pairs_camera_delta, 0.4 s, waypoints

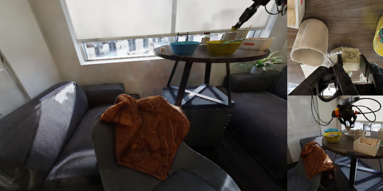R 559 -412 686, -28 58 76, -75 37 -56, 30. Camera 144, -5 -87 -49

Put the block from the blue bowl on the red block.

position x=+158 y=+7 z=+38 rotation rx=+0.2 ry=+10.4 rz=+6.5 grip=-30
